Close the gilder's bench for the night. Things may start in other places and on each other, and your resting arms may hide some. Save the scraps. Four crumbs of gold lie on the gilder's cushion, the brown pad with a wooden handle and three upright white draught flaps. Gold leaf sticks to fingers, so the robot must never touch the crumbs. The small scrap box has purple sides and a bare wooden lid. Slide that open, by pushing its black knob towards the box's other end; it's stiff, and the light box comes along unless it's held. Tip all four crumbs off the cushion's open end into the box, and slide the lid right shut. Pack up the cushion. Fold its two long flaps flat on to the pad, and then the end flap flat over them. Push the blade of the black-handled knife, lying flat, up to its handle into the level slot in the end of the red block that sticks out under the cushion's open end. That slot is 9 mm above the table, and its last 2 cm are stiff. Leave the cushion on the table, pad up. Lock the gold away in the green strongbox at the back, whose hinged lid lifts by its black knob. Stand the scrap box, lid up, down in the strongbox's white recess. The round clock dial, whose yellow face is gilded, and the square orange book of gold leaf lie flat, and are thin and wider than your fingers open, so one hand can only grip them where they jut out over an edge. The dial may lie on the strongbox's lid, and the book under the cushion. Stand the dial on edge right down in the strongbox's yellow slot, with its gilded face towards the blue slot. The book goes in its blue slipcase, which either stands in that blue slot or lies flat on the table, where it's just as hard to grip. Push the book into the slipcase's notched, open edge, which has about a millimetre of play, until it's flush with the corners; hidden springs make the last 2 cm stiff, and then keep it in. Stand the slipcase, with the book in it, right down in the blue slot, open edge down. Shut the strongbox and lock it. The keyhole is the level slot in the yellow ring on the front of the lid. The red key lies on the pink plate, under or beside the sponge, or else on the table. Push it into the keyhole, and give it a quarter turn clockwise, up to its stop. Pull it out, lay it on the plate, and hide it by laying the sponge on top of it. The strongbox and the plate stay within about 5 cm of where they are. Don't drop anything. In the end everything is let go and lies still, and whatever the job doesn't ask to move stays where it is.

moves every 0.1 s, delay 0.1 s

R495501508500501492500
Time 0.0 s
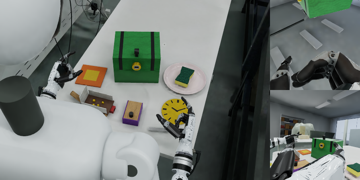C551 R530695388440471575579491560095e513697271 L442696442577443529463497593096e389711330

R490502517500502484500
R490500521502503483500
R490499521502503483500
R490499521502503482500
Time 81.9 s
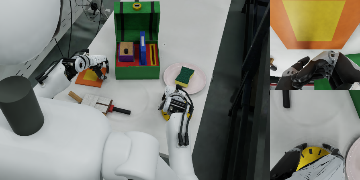C551 R525731419467594513534499594039e532702316 L467731457556583490519500598023e398696378

L500503499
L500502499
L500502499
L500501499
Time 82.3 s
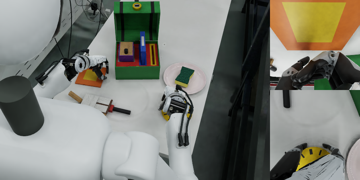C551 R525731418467594512534499594039e532702316 L467731457555583490518500598023e398696378

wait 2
R500503501500501499514
R500505501499501499514
R499507500499500500508
R500505501
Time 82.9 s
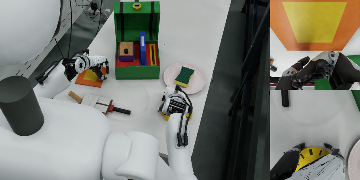C551 R525732418468594512535500594049e532703316 L467731457555583490519500598023e398696377

R499505500
R498505500
R498505500
R498506499
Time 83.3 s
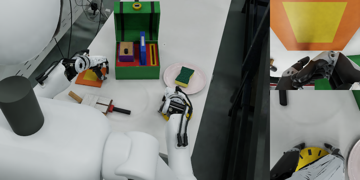C551 R526733419468594513535499594050e531703316 L467731457555583489519500598023e398696377

R500500500500500500500
hold
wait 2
R505502498
R511503496
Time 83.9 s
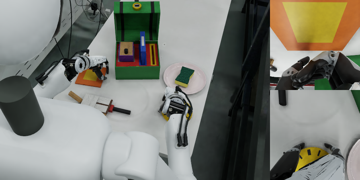C551 R526733419468594513535499594050e532703316 L467731457555583489519500598023e398696377

R516502494
R518502493
R520502492
R522502492
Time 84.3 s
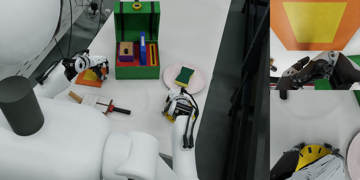C551 R531733417467594513534499594050e534702314 L467731457555583489519500598022e398696377

R523502491
R523502491
R522502491
R522502491
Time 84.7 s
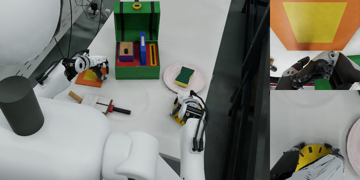C551 R539733415467594513534499594050e537700311 L467731457555583489519500598022e398696377

R521502492
R519502492
R512502495
R506502498
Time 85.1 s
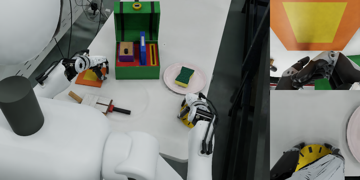C551 R545734412467594513534499594050e540698309 L467731457555583489519500598022e398696377

R501486499
R499470500
R500474504
R501489504
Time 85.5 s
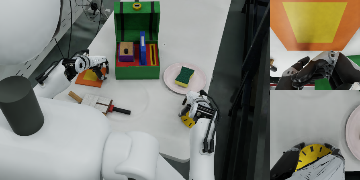C551 R545728411468594512535500594051e541697309 L467731457555583489519500598022e398696377

R500497501
R500498501
R501498501
R501498501
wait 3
L500503500500500500534
L500506500500500500534
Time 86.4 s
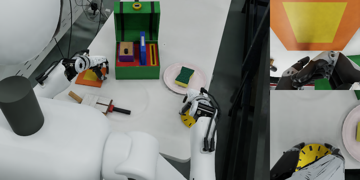C551 R545726412468594513535499594051e542697309 L467731457555583489519500598022e398696377

L500507500500500500517
L501505500500501500505
L501504500
L501504500
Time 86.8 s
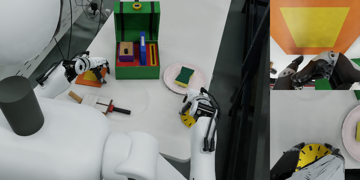C551 R545726412468594513535499594051e542697309 L467734457555583489519500598049e398697377

L500505500
L500500500
hold
hold
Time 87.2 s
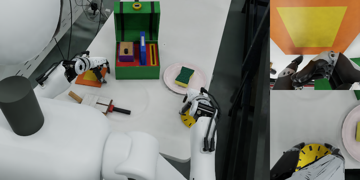C551 R545726412468594513535499594051e542697309 L467734457555583489520499598050e398697377

hold
L494501502
L488502503
L483502504501501500500
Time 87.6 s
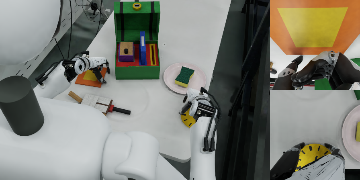C551 R545726412468594513535499594051e542697309 L466734457555583489520500598050e397697377

L482502503501502500500
L479503504500503500500
L476503505500504501500
L473503505500503501500
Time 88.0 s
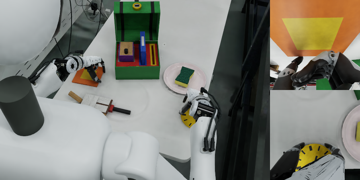C551 R545726412468594513535499594051e542697309 L460733458555582487525499597050e391697377

L473503505500503501500
L473504505499504501500
L474504505499504501500
L475504505500502501500
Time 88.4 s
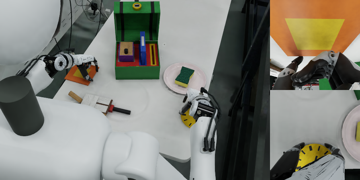C551 R545726412468594513535499594051e542697309 L451733460554582483532499595050e384695377

L477503504500502501500
L485503502
L492503502
L498487500
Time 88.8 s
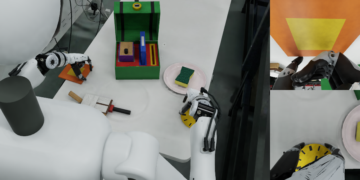C551 R545726412468594513535499594051e542697309 L445733461553582482535499594050e380694378

L500471499
L502474502
L501490503
L499499502
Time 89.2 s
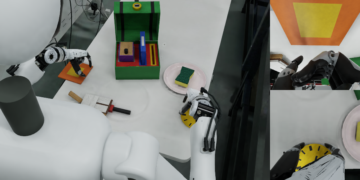C551 R545726412468594513535499594051e542697309 L445727460553583481534500594050e379693379

L499499502
L499499502
L499499502
L499499502
L500499501
L500499501
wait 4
L490499500508500499488
L479499500516499499488
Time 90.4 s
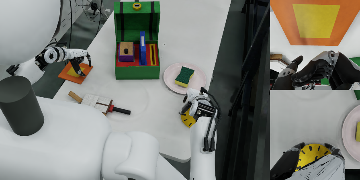C551 R545726412468594513535499594051e542697309 L445726461553583484534496594050e378693378

L473504497517499499500
L474504496517499499500
L474503496518499499500
L475504496518499499500
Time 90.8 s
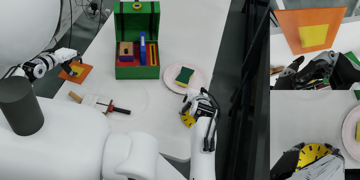C551 R545726412468594513535499594051e542697309 L435724462555583508532470590044e369697367

L474505496517499499500
L474504496517499499500
L474504497517499499500
L474505497516499499500
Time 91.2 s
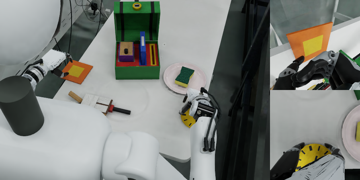C551 R545726412468594513535499594051e542697309 L425724462557576531530445578044e362699355

L476505497515499500500
L480505497513499500500
L485504498510500499500
L491504499505500500500
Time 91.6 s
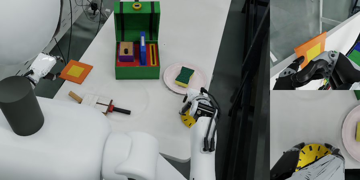C551 R545726412468594513535499594051e542697309 L416724461557566548528429564044e360700349

L493503499504499500500
L492501499505499500500
L492503499505500500500
L493502499505500499500
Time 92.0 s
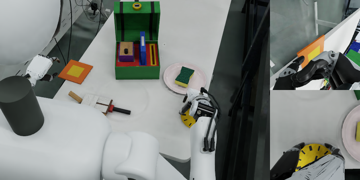C551 R545726412468594513535499594051e542697309 L413724461557563553528424559044e359700348

L493502499505500499500
L494502499505500500500
L495502499503500500500
L499501499
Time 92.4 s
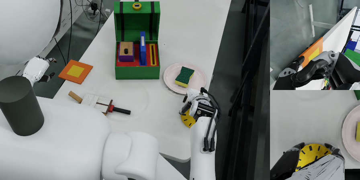C551 R545726412468594513535499594051e542697309 L409724461557557558527419552044e360700348

hold
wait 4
L502514500
L503526500
L507527501
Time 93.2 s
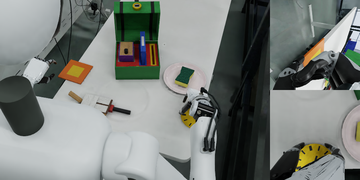C551 R545726412468594513535499594051e542697309 L409728461558557559527419552044e361701349

L510521503
L507510502
L508504503
L510503504
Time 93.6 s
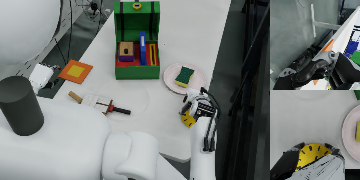C551 R545726412468594513535499594051e542697309 L412735462558557559527419552044e366702351

L513502505
L512501505
L510500504
L506500502
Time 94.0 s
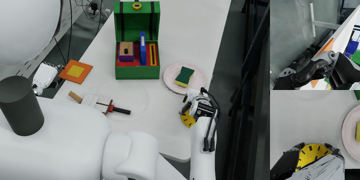C551 R545726412468594513535499594051e542697309 L416736463558557559527419552044e369703353

L505500502
L506500503
L508500503
L508500503
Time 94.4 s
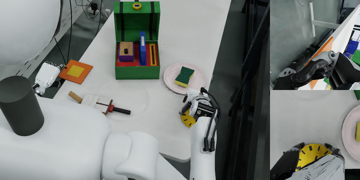C551 R545726412468594513535499594051e542697309 L418736464558557559527419552044e370703354

L506500503
L503500502
hold
hold
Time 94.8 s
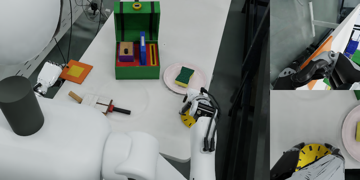C551 R545726412468594513535499594051e542697309 L420736465558557559527419552044e372704355

hold
R500500500500500500489 L500500500500500500460
R500500500500500500489 L500500500500500500460
L500500500500500500492
hold
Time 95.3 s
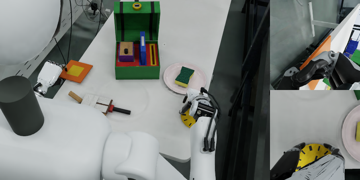C551 R545726412468594513535499594047e542697309 L420735465558556559527419552008e372704355

hold
hold
R486490503508500496500 L500491499
R472481506515499492500 L500481499
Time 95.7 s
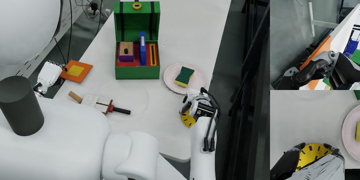C551 R545725412470594516535496594046e541697309 L420735465558557559527419552008e371703355

R460482504516498492500 L499468497
R462482503516499493500 L499460496
R466483502515499494500 L506462491502499499497
R470486502513499495500 L512467487503498498497
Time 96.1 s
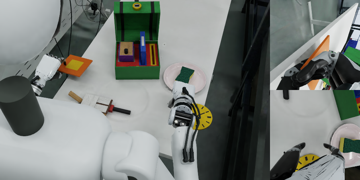C551 R532715415482591538531468590046e533701303 L421723464557557559527419552008e367703351

R476489502510499496500 L513474487503498498497
R478489502509500496500 L518478486503498497497
R478488502510500495500 L523481483504497496497
R476487502511499496500 L528481481504498496497
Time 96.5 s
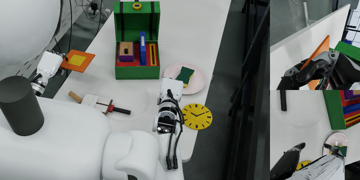C551 R522709417489584553526451583046e526704299 L427713458557553563523416550008e367704346

R485494501506500498500 L518488487502499497497
R486494501506500498500 L517487488503498497497
R482489503510500496500 L522484485504497497497
R478488503510500495500 L529481481504498496497
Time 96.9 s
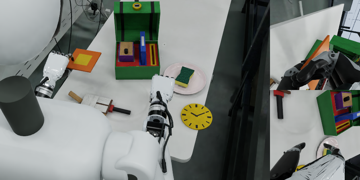C551 R515704418493577563522439576046e521705297 L436707453556548568518413547008e373707342

R485494502506500497500 L518487487503498497497
R486493502506500498500 L519487487503498497497
R482490503509500496500 L523483485504497496497
R479489503510499495500 L528481481504498495497
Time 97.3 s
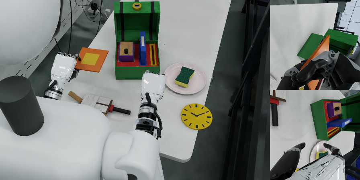C551 R508699419498568573517428568046e516707297 L445701447555542572513411543008e380709339

R486495502506500497500 L518487487503499497497
R486494502506500497500 L518487487503498497497
R482490503509500496500 L521484486504497497497
R482491504508500496500 L524484484503498496497
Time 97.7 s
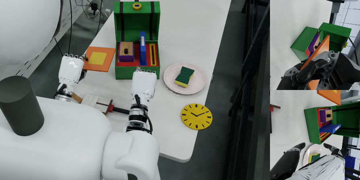C551 R501694420501559581512419558046e512707297 L453695441554536576508408538008e387710336

R486493504507500497500 L518487487503498497497
R487492503507500497500 L512492492e503500506
R488493503506500497500 L506495496e496500510
R489494503505500498500e502501506 L504496498501500499497
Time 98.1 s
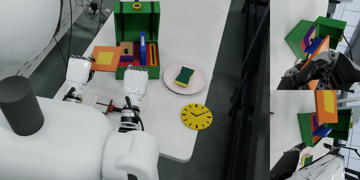C551 R495690422504549587507413549046e509708298 L460691437553533578504407536008e393711335

R491495502504500498500e505500506 L503496498
R495496502503500497500 L502496498
R495497502502500498500 L502497499
R494497501502500499500 L502496499
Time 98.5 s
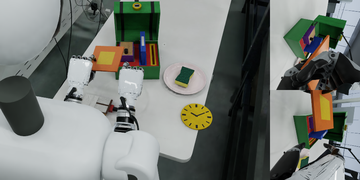C551 R492688422505544590504410544046e509708300 L461690436554532578503407536008e393711336

R494497501503500499500 L502497499
R494497502503500499500e505500505 L501497499502499499497e498500505
R495499501e507500505 L501497499e498500505
L501498499
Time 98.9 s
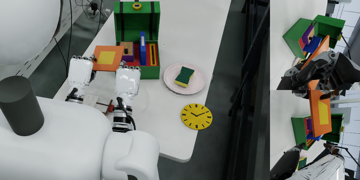C551 R490687423506541591504409541046e509709302 L462690436553531579502406535008e393711337

L500498500
L499498500
L499498500
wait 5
L500498500495500507497
L499497501491500514497
